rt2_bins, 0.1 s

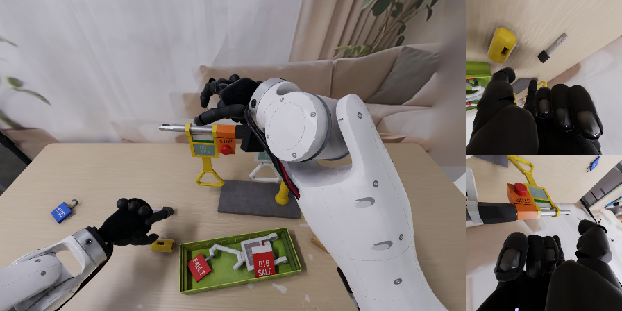R 534 51 361, 8 86 -50, -100 9 0, 43, tips -22 -122 204, -1 -180 209, -4 -123 119, -5 -129 104, 21 -117 96. L 428 198 81, 14 -42 -90, 91 -29 28, 39, tips -23 133 205, -1 176 197, -4 127 108, 4 136 94, 15 128 80. Camera 162 -9 622, 70 1 -72, 0 -100 -1

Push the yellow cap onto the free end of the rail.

0 128 128 128 128 128 128 119 128 128 128 128 128 128 128 128 128 128 128 128 128 128 128 124 134 124 115 143 135 132 128 128 128 128 128 128 128 128 128 128 128 128 128 128 128
